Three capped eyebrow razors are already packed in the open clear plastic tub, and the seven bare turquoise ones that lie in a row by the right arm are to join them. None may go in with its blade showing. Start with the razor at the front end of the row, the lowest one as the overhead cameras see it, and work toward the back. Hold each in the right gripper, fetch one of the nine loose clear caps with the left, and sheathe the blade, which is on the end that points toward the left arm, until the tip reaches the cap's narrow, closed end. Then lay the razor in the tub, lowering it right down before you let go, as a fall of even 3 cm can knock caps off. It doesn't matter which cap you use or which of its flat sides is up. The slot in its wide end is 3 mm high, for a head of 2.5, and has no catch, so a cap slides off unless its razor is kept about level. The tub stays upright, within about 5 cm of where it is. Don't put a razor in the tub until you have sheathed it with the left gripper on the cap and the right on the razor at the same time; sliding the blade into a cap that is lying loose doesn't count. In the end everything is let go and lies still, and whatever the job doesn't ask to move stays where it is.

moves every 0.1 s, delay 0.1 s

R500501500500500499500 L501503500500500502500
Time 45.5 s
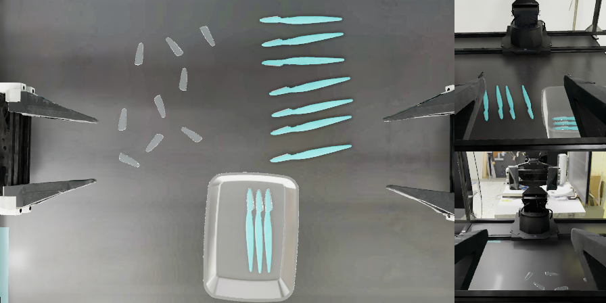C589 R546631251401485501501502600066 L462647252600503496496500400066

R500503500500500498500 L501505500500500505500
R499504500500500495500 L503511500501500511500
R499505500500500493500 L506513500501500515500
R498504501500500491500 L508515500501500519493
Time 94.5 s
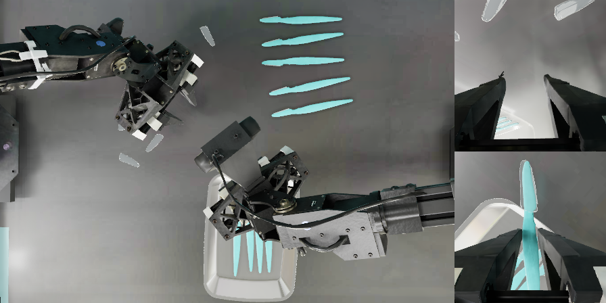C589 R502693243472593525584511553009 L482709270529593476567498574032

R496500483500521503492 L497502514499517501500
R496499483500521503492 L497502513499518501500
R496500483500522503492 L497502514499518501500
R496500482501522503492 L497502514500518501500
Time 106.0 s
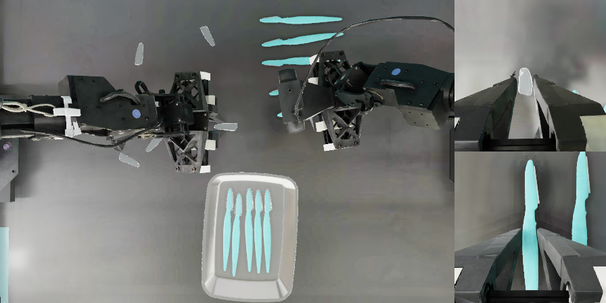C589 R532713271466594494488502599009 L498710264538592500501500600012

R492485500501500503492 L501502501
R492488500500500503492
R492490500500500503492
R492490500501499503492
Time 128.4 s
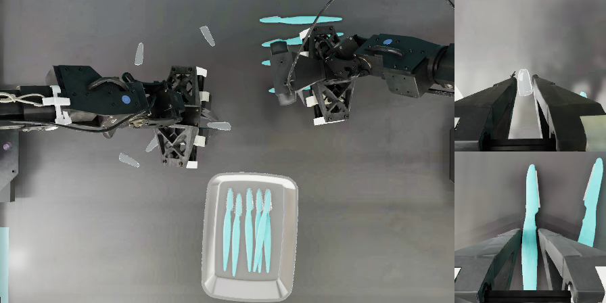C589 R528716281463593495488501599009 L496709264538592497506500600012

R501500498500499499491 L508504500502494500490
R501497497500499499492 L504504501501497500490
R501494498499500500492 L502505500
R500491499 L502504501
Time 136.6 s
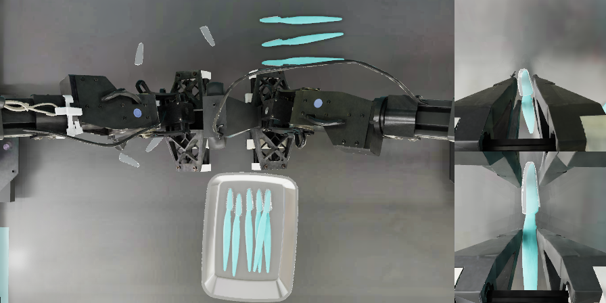C589 R505708264465594499500501600009 L498710264538592500501499600012

R499499499
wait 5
R499499498
hold
hold
hold
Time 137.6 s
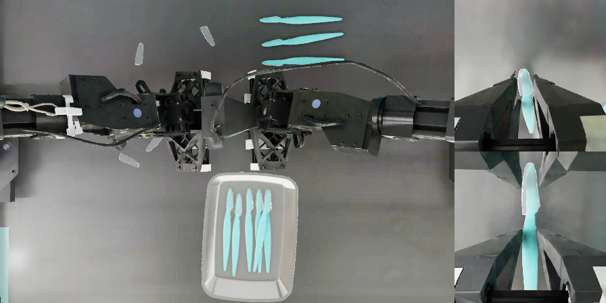C589 R505708264465594499500501600009 L498710264538592500501499600012

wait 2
R499499498
R499499497
R499499497
R499499498
R500500498 L501500500500500500517
R499499498 L501500501500499500517
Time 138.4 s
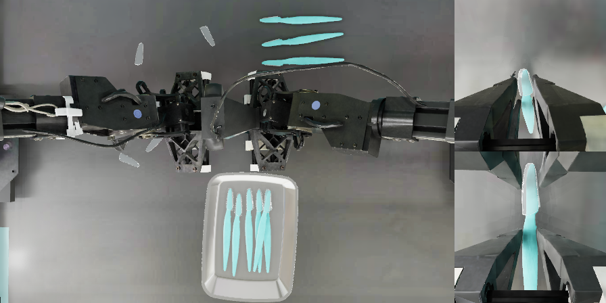C589 R505708264465594499501501600009 L498710264538592500501499600015

L500500501500499500513
R502501502
R503501504
R502501504
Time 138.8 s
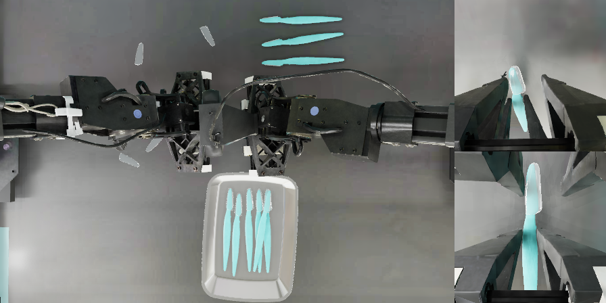C589 R504707262464593499499501600009 L498710264539592500501499600027

R503501504
R503501504 L494499500
R503501503 L489498500
R504497501 L475496500
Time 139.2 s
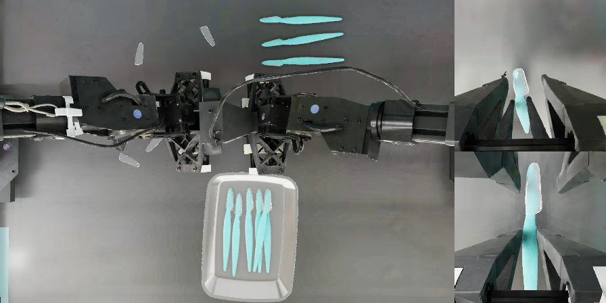C589 R504707263464593499500501600009 L497711264538593500501499600027

R505492500 L467492501500501500500
R506481496500505499492 L469492504500509500500
R506471493501511500492 L475495508500516500500
R503470486501515501492 L485497511500519500500
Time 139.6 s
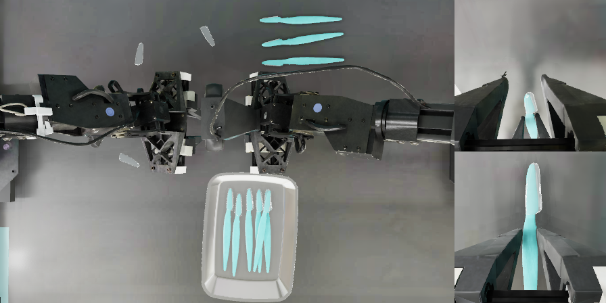C589 R506703264467594502509501600009 L488708264538593497513498599027

R498472479501517502492 L492499510499519500500
R495475477501518502492 L497500508498520500500
R495478478502518502492 L499500508498520500500
R495481480502518502492 L501500508498520500500
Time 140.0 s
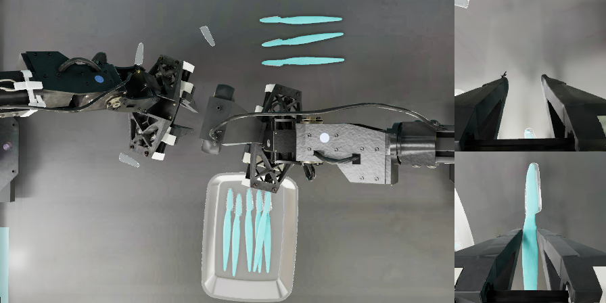C589 R506697258469594511534501594009 L485708267535593487540498592027

R496483480502519503492 L502500508499521500500
R496486479502519503492 L502501509499522500500
R498489479502519502492 L501502509499522500500
R498492479502519501492 L501501509499521501500
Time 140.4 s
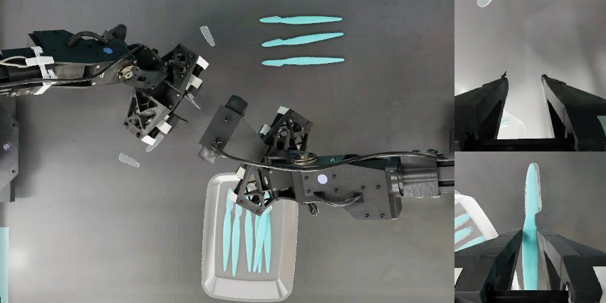C589 R507694252471594520558501581009 L486709269530593477564498577027

R499496480502519500492 L501501509499521501500
R499498480502519500492 L502500509499522500500
R499499480502519500492 L501501510499522500500
R499498479502519500492 L501500510500522500500
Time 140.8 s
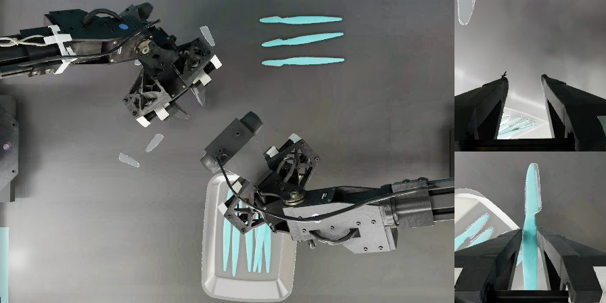C589 R507693247478593528578500562009 L486709271522593469582499557027

R500499479502519500492 L500500510500522500500
R500499479502519500492 L501500510500523500500
R500498480502520500492 L501500510500523500500
R500499480502520500492 L501500510500522500505
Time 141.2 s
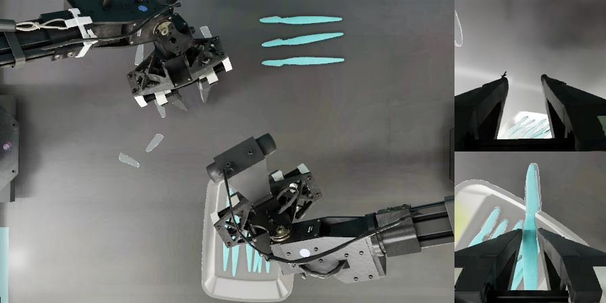C589 R508693240486593534592500539009 L486709273512593464595499531027

R500498480502520500492 L500499511500522500505
R501500479501520500492 L500499511500523500500
R501501479501520500492 L501498511500523500500
R501503479501520500492 L501499511500522500500
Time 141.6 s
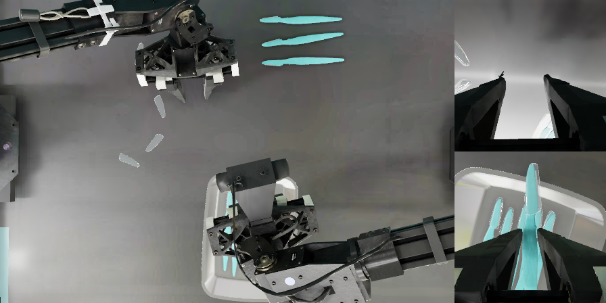C589 R509693235495593537599500512009 L485710276501593462600500502032

R502506479502520500492 L501498511500522500500
R502513479502519500492 L502498510500523500500
R502519481501517499492 L502498511500523500500
R501523485501512500492 L501499509500523500500
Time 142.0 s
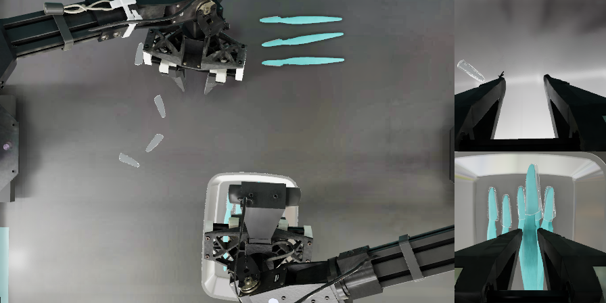C589 R510698229505592538599500487009 L485710279490593463597500475032

R500524490501507500492 L502498508500524499500
R500523493 L502498508500524499500
R500522495 L502497506500524500500
R502519496 L503497506500524500500
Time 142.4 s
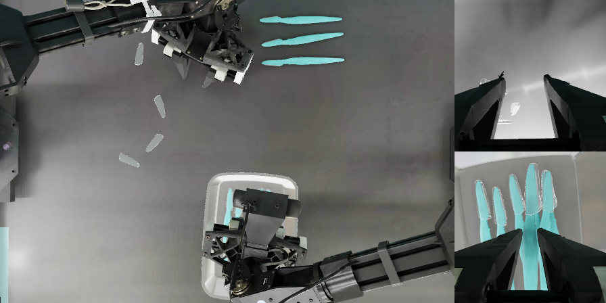C589 R510706227507593537598501480009 L485710283480592467586500449032

R504518497 L502497506500524499500
R504516498 L503497506500524499500
R504513499 L503497507500524499500
R504508499502499499514 L503497507500524500500
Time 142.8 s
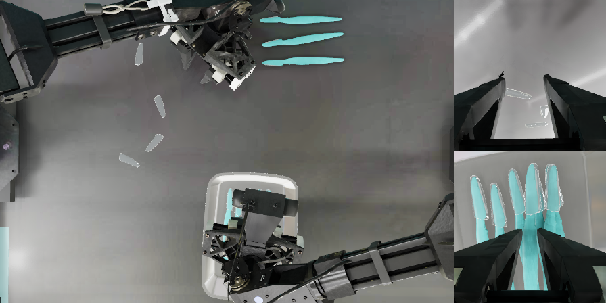C589 R510711226507593536598501480009 L484711286472592474568500426032

R505504499502499499510 L503496507501524500500
R504502499502499499507 L503496507501524499500
R504502499 L503496507500524499500
R504502499 L503497507500523499500
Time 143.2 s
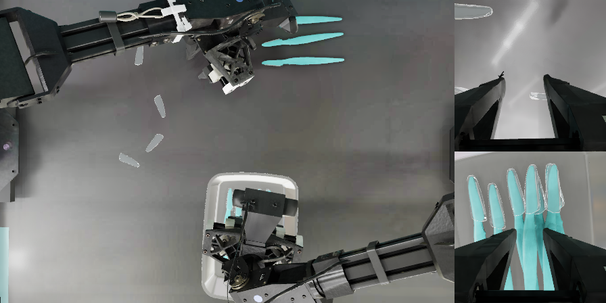C589 R510712226507593537598501479018 L484711289465592483543500410032

R504501499 L503496508501523499500
R504502499 L503496508501524499505
R503501500 L504496507501524499505
R502501501 L504496507500524499500
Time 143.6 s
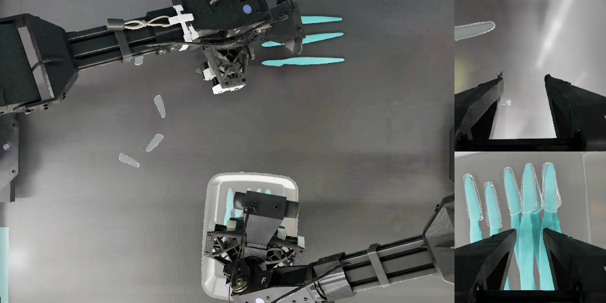C589 R511712226507592538598500480018 L484711292461592493516500401036

L505496508500524499500
L504496508501524499500
L504497507501524499500
L504496507501524499500
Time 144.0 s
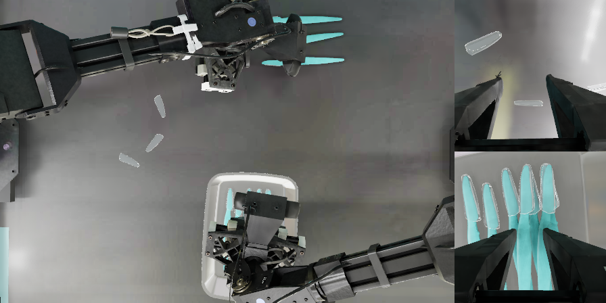C589 R511712226508592538598500480018 L485711296461592504487499401036

L502495507500523499500
L502493507500523499500
L503491508501524498500
L504488508501524497500
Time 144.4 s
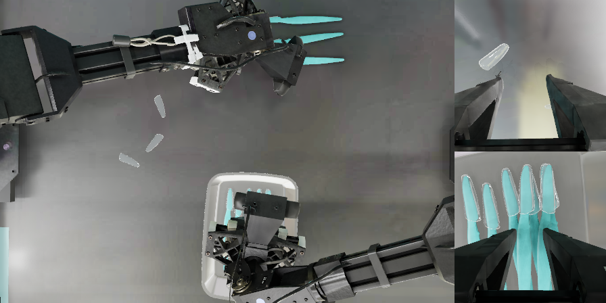C589 R511712226508592538598500480018 L485713300462592514460498408036

L504488507501524497500
L504488507501524498500
L504489507501524498500
L504489507501524498500
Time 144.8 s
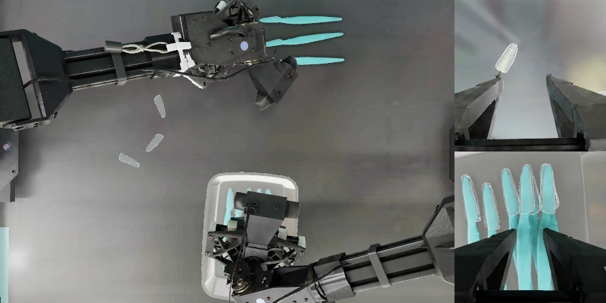C589 R511712226508592538598500480018 L486713303468592524435497424036

L504489507501524498500
L503488506501521498500
L503488505501519497500
L503489504500516498500
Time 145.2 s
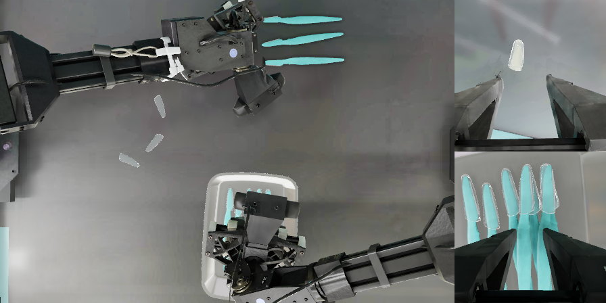C589 R511712226508592538598500480018 L487713306476592531418497443036

L503489503500514498500
L502489502501508498500
L501489500501504498500
L501489499
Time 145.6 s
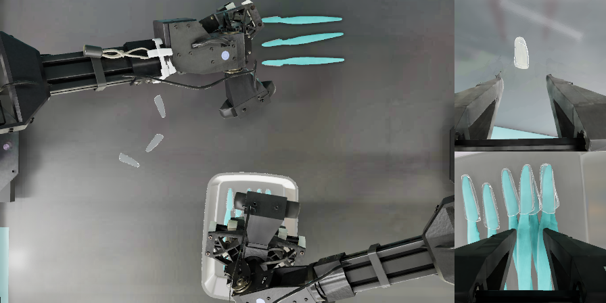C589 R511712226508592538598500480018 L487713307479592533413498451036

L501490500
L501490500
L501490500
L501492500
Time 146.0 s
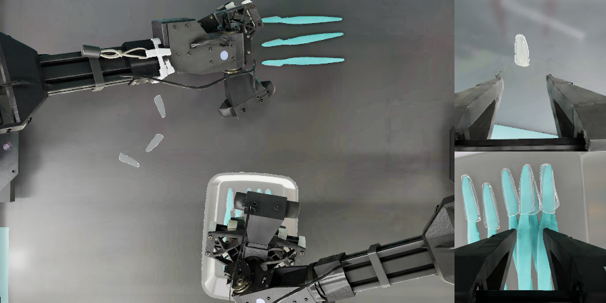C589 R511712226508592538598500480018 L488712307480592533412499452036

L501495499
hold
hold
hold
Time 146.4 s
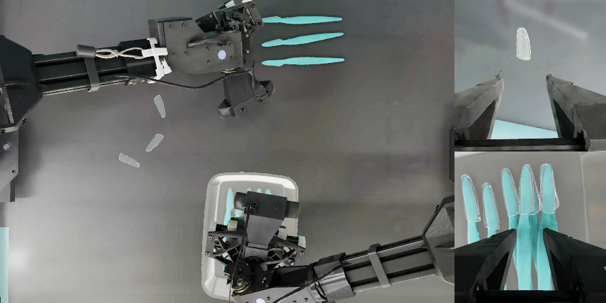C589 R511712226508592538598500480018 L488710307481592534412499453036

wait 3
R500495500 L501502497
R500490500 L502503494
R500475501500499500500 L503504493
R499461502499498501500 L503506492
R496464500499498503500 L502506495
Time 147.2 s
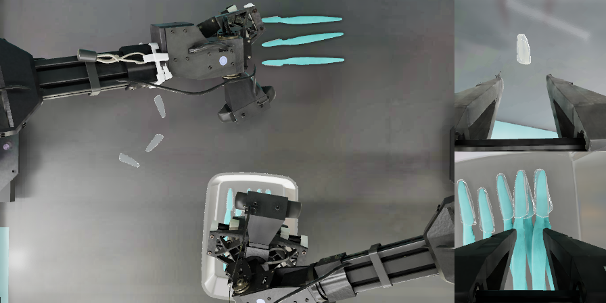C589 R512708227510591540598497481018 L489710305482592534411500454036

R496463505498495503500 L501508497
R498460511498490503500 L500511499
R498461513499491503500 L499512500
R501472522499488502500 L499516500
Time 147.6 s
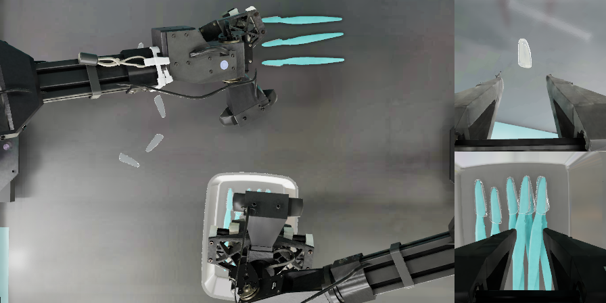C589 R512697228504592539600499491018 L490711304483592534411501454036

R504481529500483501500 L497521500
R505487534499480502500 L497522499
R505491534499480502500 L497520499
R506494534499480502500 L497517499
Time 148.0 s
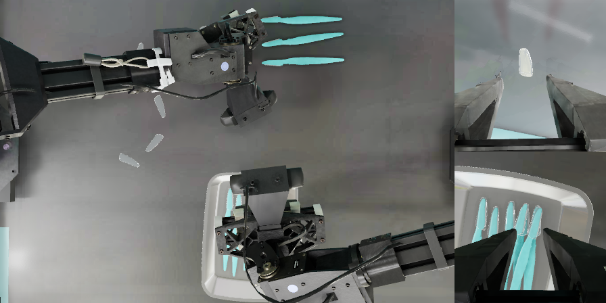C589 R513694238496592538599498515018 L490714304483592534411501454036

R505495534500479502500 L497516500
R506496533500479502505 L497515499
R505498533500479502505 L497514499
R506499533499479502500 L497512499499500502496
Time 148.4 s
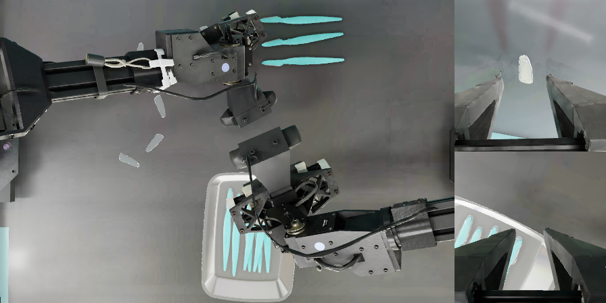C589 R515694248486593535591498542022 L490715304483592534411501454036

R506501533499480502500 L497511500
R506503533499480502500 L497511500500499502491
R506506532499480502500 L497511500500499502493
R506508531499480501500 L497508499499499501492
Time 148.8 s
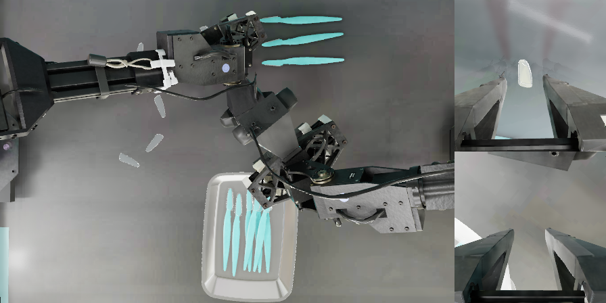C589 R518695259477593529575498566022 L489717304482592534411500454027

R506509532499480501500 L499505499499499500495
R506510531499480502500 L499502500500499500493
R506510532499481502500 L499502500500500501495
R506510531498481502505 L500500500500500500493
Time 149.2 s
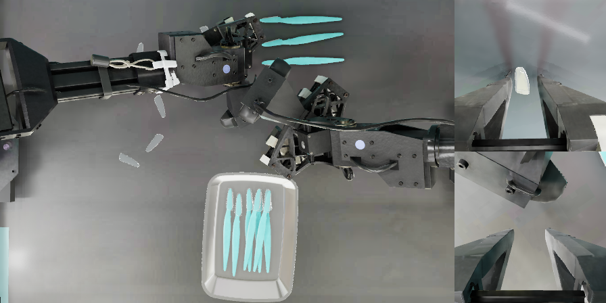C589 R520699269470593521554498584022 L489718304482592534411500454019

R506510531498481502505 L500500501500500500495
R505509532498481502500 L500500500500500500491
R506510531498482502500 L499500500500500500493
R506511528498484502500 L500499500500500500488
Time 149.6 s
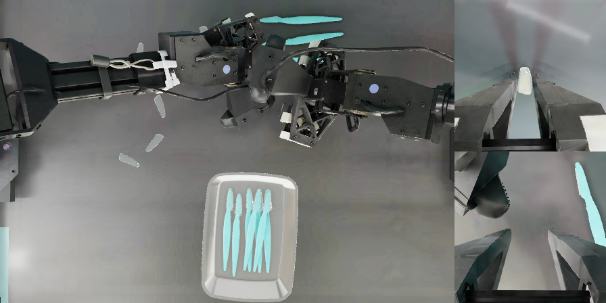C589 R522702279465593511527499596027 L489718304482592534411500454012

R505513527498486501500 L500499500500500500488
R504512523498489501500 L500494500500500500489
R504511520498490501500 L501489500
R501508513498495501500 L501490500
